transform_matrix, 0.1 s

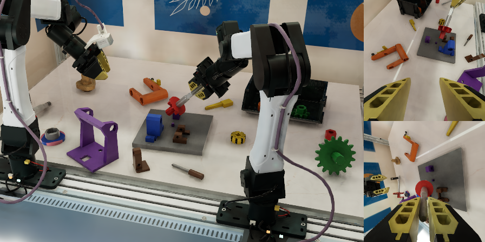R 302 -70 153, 29 64 -72, -13 -71 -69, 12. L 327 210 160, 16 -69 -70, -96 -29 7, 50. Camera -816 -344 756, 82 23 -52, 27 -96 0
right matrix: 0.947 -0.134 0.290 0.302 -0.296 -0.713 0.636 -0.070 0.122 -0.688 -0.715 0.153; gripper: 0.012
left matrix: 0.248 -0.955 0.162 0.327 -0.660 -0.289 -0.694 0.210 0.709 0.066 -0.702 0.160; gripper: 0.050

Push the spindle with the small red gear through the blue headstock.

right matrix: 0.928 -0.240 0.284 0.322 -0.371 -0.547 0.751 -0.033 -0.025 -0.802 -0.596 0.146; gripper: 0.000
left matrix: 0.139 -0.984 0.112 0.339 -0.633 -0.176 -0.754 0.195 0.762 0.034 -0.647 0.153
